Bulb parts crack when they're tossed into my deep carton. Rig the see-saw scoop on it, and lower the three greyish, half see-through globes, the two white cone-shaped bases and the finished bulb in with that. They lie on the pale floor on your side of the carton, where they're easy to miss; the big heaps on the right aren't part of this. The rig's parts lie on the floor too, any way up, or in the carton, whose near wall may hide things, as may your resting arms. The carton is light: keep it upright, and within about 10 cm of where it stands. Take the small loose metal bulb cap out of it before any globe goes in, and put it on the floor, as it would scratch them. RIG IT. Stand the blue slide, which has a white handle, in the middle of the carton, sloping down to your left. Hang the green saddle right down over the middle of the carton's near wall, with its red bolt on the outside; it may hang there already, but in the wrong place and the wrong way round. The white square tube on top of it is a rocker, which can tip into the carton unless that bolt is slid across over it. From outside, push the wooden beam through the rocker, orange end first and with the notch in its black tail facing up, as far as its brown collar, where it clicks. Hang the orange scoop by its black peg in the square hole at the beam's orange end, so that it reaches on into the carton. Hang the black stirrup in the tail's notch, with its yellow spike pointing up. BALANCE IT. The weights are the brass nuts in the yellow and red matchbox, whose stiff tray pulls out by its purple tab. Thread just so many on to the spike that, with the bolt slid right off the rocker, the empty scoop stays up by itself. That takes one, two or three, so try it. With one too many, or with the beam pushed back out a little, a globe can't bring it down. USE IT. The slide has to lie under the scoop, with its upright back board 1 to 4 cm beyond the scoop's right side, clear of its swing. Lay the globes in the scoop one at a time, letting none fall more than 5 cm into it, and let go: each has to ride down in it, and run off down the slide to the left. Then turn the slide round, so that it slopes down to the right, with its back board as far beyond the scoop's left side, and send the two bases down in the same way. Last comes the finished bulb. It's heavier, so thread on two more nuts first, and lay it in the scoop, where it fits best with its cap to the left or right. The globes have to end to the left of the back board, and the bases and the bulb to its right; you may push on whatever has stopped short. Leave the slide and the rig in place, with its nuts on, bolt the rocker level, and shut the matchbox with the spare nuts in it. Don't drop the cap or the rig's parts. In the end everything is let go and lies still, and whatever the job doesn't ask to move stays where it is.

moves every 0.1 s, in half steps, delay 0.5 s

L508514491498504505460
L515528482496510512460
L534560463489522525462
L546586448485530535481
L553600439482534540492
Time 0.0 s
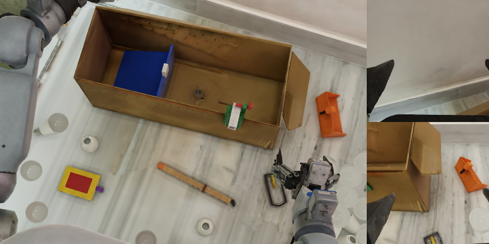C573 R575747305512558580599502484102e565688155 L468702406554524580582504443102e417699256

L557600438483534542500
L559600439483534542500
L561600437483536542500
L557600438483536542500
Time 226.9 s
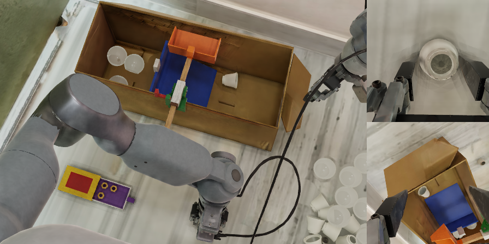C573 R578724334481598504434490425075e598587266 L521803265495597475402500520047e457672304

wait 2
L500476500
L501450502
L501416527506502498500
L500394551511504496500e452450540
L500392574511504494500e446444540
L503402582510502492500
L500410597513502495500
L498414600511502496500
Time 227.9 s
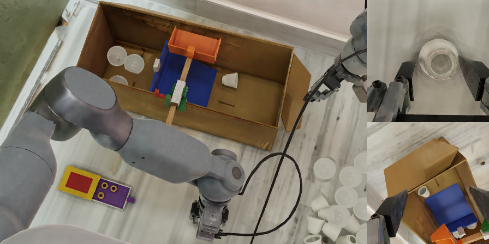C573 R578724334481598504434490425075e598587266 L520794267494597477402499521047e454667308

L498418604511502496500
L495420608513502495500
L497422607513502495500
L495424609513502495500
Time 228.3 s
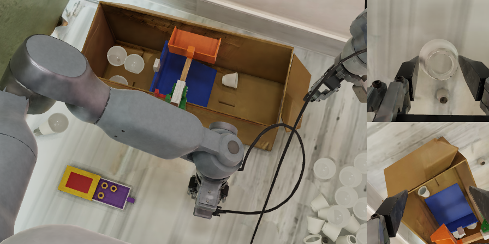C573 R578724334481598504434490425075e598587266 L519775285496599486403500522047e446655315

L494428612513502495500
L493430615511500496500
L494434618514500497500
L494436623514500497500
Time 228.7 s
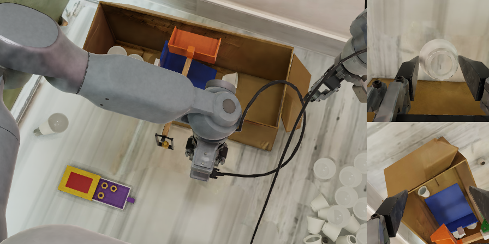C573 R578724334481598504434490425075e598587266 L518759306499600494403500524047e439643320

L493440621513502495500
L491444628513500495500
L491452628513500495500
L492460632513500495500
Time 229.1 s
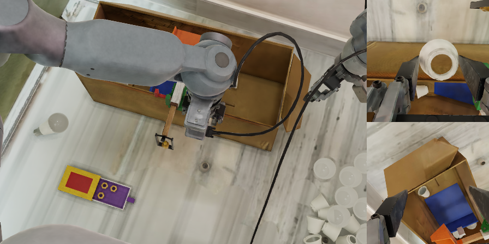C573 R578724334481598504434490425075e598587266 L517745329501600503403500526047e434632322

L489482633514498497500
L489498635514498497500e531488504
L490550599511500496500e537510502
L484590575513500500500
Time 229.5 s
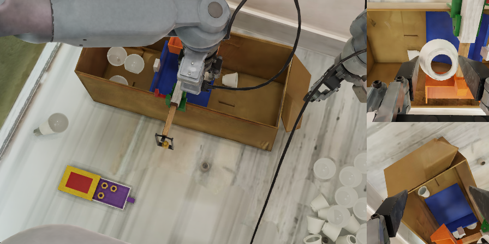C573 R578724334481598504434490425075e598587266 L516734354504599512404500528047e433626322

L483598525
L490578495502500499500
L495552491
L495544485
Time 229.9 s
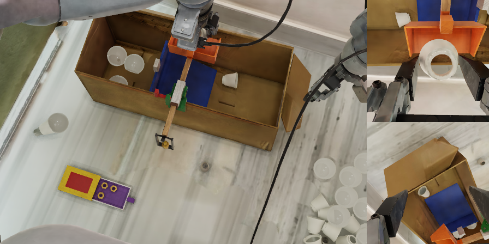C573 R578724334481598504434490425075e598587266 L515733380508597522404501529047e436626323

L497524491e511502501
L501510496e509494501
hold
hold
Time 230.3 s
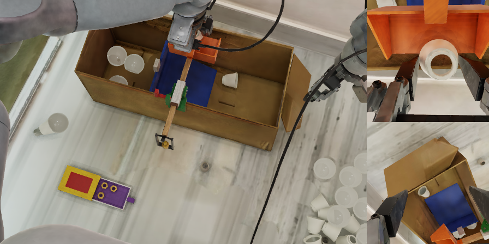C573 R578724334481598504434490425075e598587266 L513749382508596525404500529047e440631323

hold
hold
L501500497500500500517
L499500498500500500517
